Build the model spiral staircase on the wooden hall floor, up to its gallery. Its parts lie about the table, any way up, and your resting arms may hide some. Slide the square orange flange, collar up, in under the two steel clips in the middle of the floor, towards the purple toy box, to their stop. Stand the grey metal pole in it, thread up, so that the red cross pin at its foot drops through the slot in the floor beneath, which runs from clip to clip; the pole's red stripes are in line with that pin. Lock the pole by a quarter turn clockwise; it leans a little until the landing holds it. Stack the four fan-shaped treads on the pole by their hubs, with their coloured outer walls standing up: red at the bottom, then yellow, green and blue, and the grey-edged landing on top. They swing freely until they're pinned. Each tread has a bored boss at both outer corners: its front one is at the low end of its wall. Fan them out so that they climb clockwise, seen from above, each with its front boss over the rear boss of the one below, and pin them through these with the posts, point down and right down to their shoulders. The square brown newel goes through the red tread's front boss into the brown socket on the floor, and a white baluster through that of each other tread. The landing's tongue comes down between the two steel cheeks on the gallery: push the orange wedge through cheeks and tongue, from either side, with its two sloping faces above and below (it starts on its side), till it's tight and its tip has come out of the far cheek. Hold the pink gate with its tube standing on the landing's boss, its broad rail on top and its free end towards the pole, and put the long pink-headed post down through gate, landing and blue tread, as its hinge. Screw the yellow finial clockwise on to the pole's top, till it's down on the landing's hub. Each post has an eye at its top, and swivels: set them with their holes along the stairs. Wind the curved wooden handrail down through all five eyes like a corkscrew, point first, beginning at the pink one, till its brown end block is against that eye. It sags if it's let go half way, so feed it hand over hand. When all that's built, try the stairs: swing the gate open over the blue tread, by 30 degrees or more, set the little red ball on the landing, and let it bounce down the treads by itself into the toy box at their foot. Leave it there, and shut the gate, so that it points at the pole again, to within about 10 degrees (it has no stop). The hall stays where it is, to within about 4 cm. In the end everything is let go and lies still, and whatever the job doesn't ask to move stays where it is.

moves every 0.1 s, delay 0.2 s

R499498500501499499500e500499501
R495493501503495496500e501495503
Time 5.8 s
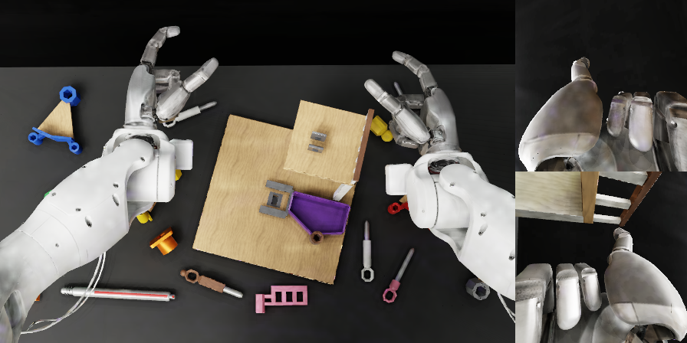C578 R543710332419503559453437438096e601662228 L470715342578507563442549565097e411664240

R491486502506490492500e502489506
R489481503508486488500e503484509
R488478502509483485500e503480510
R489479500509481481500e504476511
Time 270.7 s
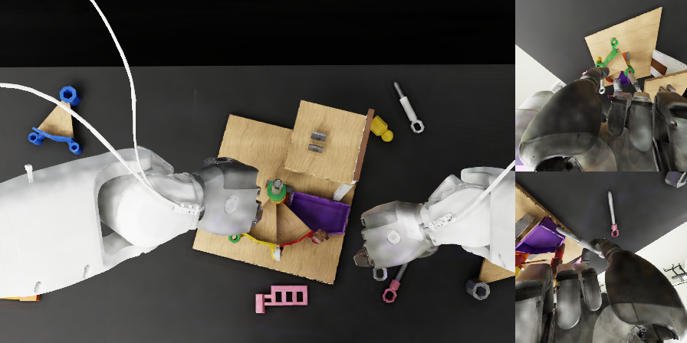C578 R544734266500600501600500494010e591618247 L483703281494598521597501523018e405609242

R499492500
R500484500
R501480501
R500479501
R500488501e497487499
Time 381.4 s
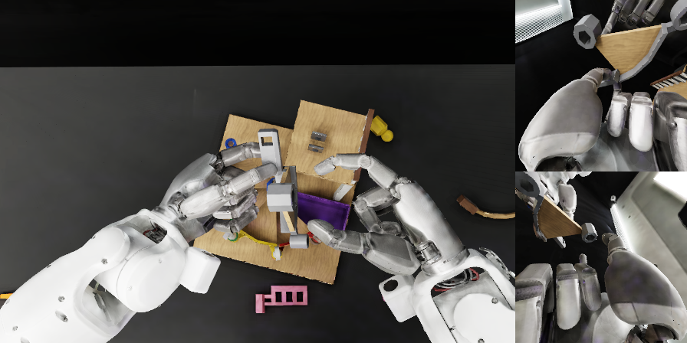C578 R513656276401500514487480403053e622635210 L499673289590461519523580556010e394674209

R507490499
R502498499
hold
hold
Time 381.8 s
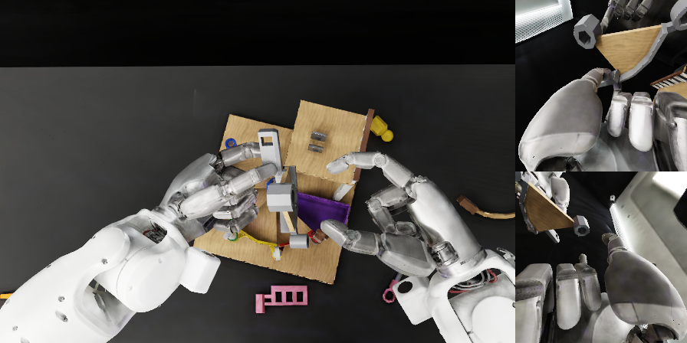C578 R516652275401500514487480403053e623633207 L499673289590461519523580556010e394674209

hold
hold
hold
hold
R500502502500499499500e499500502
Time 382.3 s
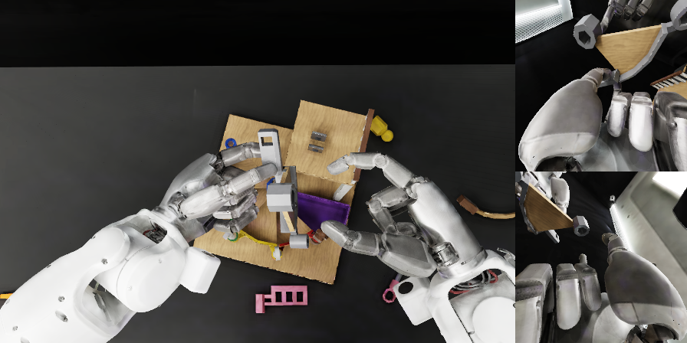C578 R516651275401500513487480403053e623633207 L499673289590461519523580556010e394674209

R500506507502498497500e499500504
R501512513504496493500e497501508
R503518519506495489500e496501510
R506524525507494485500e495501514
R509530530507493481500e494500516
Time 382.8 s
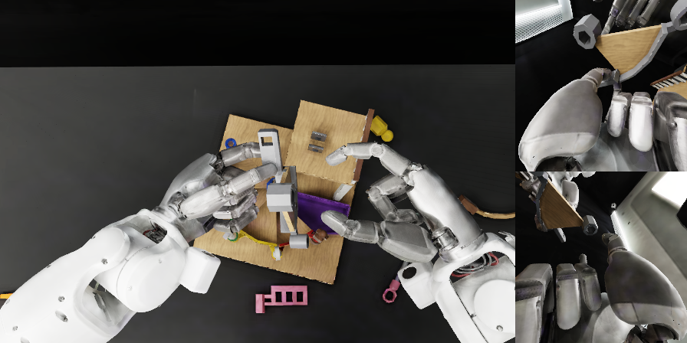C578 R517658282401513507491488401053e622633211 L499673289590461519523580556010e394674209

R514535534507493478500e492499518
R521539538506494476500e491498519
R529540542505495473500e490498519
R538539545503497471500e490497519
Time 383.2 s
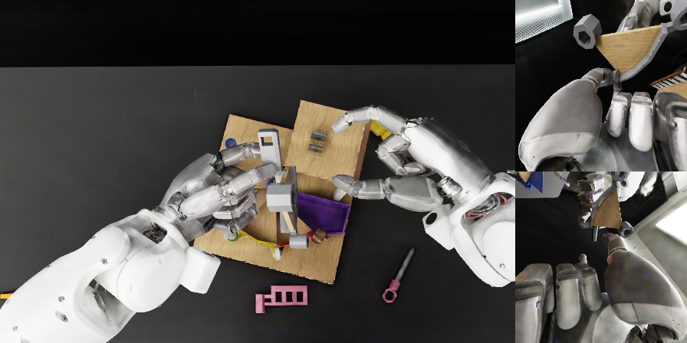C578 R524672296409542501498498400053e619633217 L499673289590461519523580556010e394674209

R545536545502499470500e489496519
R551531543501501470500e489495518
R554524541500503472500e489494517
R555517536499504475500e489495515
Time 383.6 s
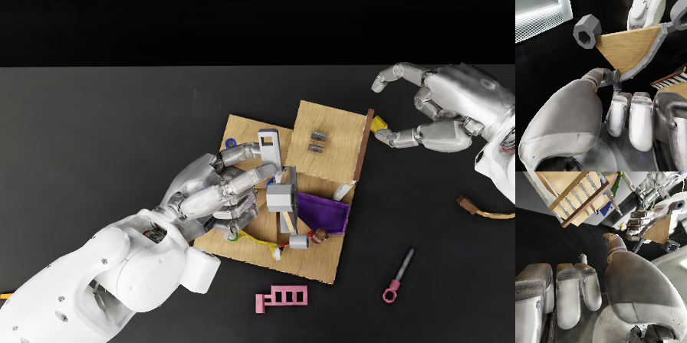C578 R547690317442581501499501400053e614631226 L499673289590461519523580556010e394674209

R551511530498505478500e491495513
R544506523498505481500e492496510
R533502516499503486500e494497507
R519500509500502493500e497498504
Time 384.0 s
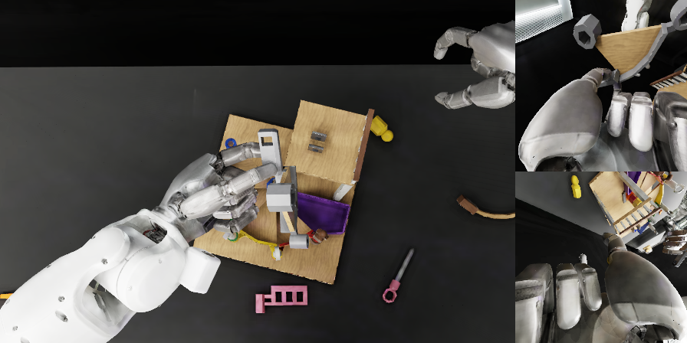C578 R567694329470595502492500400053e611629231 L499673289590461519523580556010e394674209

R506500503e499499502
hold
hold
hold
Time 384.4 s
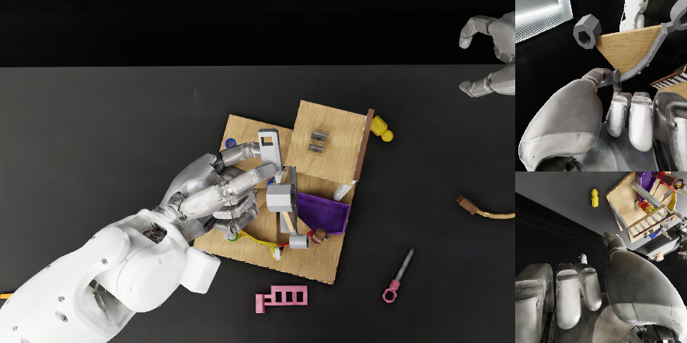C578 R571694331474597502491500400053e610629232 L499673289590461519523580556010e394674209

hold
L503499499502501501493e500499502
L509494497507505503493e501498508
L515488496513509507493e503495516
L521487493518513511493e503491522
L525488491522516514493e504487528
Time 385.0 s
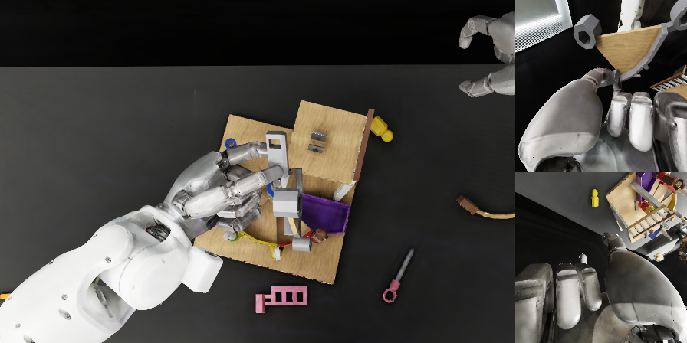C578 R571694331474597502491500400053e610629232 L502671288593465508523575562010e394672213

L525493490526518518493e505482531
L521499491528519523493e505478532
L514507495528518526493e505473531
L506513501528517529493e505469530
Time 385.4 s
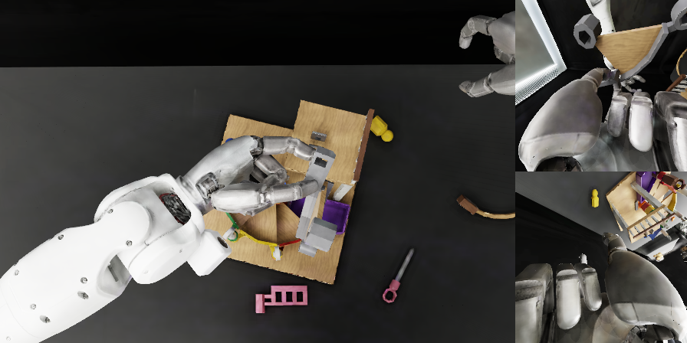C578 R571694331474597502491500400053e610629232 L513669283596496473525554581010e396665225

L497516510527514531493e505468526
L488516517525511530493e505468522
L482514522522508528493e504469517
L480509524518505524493e503473513
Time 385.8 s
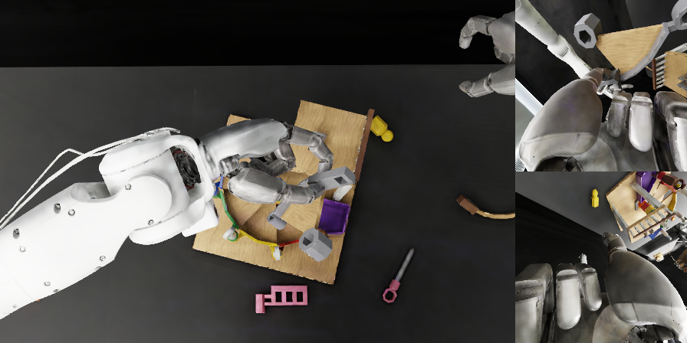C578 R571694331474597502491500400053e610629232 L512676287577551462525530592010e398652236

L482504520513503518493e502479508
L489501513508501511493e501488504
L496500505503500504493e501495502
hold
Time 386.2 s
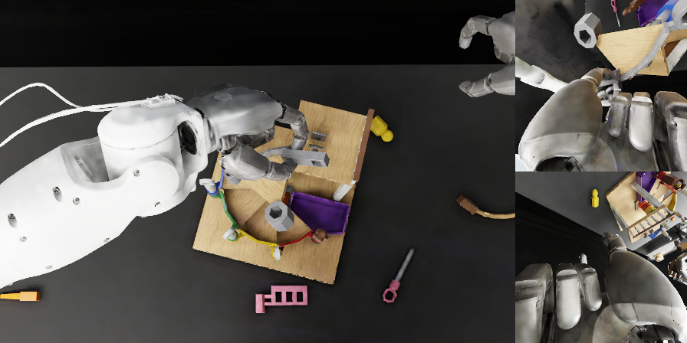C578 R571694331474597502491500400053e610629232 L505679295557578472524517596010e399643240

hold
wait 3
L501505504502500502493e504500503
L505519514507501509493e513499512
L508532523512502517493e524497520
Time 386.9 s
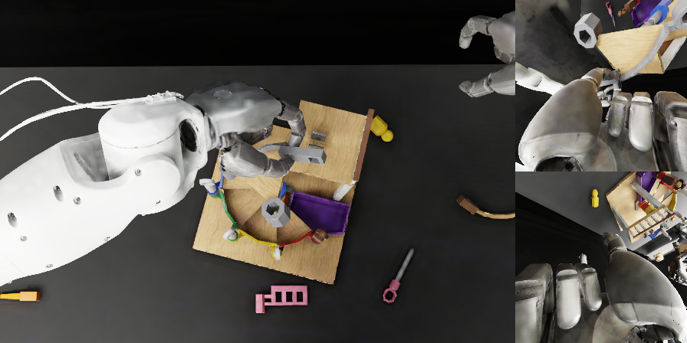C578 R571694331474597502491500400053e610629232 L504680296556579473523516596010e402642242

L509534527515503520493e529496522
L508527526515503519493e528496519
L506516517510502512493e519497512
L503505506504501504493e507499504
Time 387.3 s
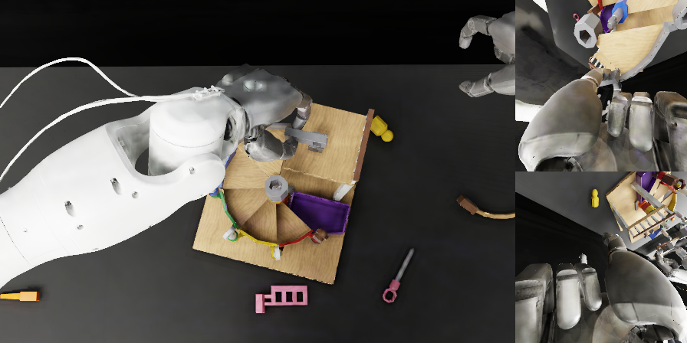C578 R571694331474597502491500400053e610629232 L507693307531595491524502597010e409641248

hold
hold
hold
hold
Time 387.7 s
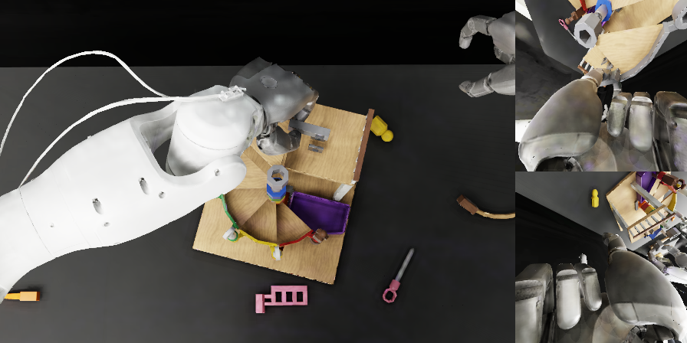C578 R571694331474597502491500400053e610629232 L508694309527596494525499597010e413641250

L500502500
L500503499501499500493
L500503499
L499504499501500500493
L499504499502499500493
L500504498
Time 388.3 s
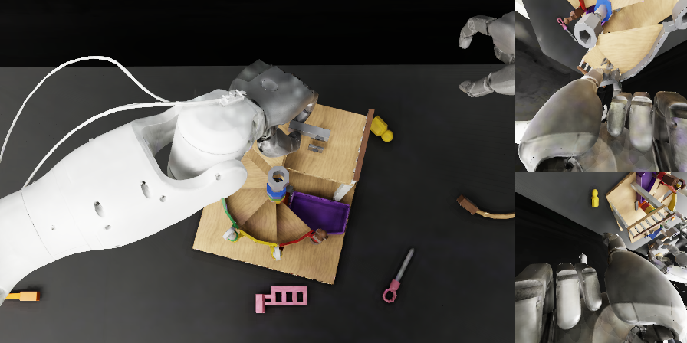C578 R571694331474597502491500400053e610629232 L508696308528596496524497597010e413642250

L500502499
L500502500
L500503500
L500504500
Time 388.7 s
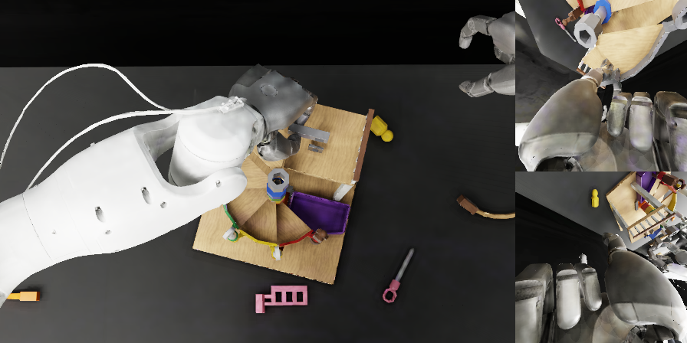C578 R571694331474597502491500400053e610629232 L508697308528596497523497597010e413642250

L500504500
L500504500
L500504500501500500493
L500504500
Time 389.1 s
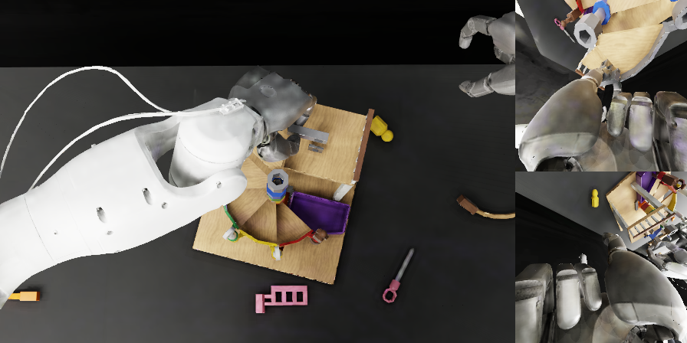C578 R571694331474597502491500400053e610629232 L508698308528596497523497597010e413643250

L500504500
L500504500e501496501
L500504500e501496501
L501502501
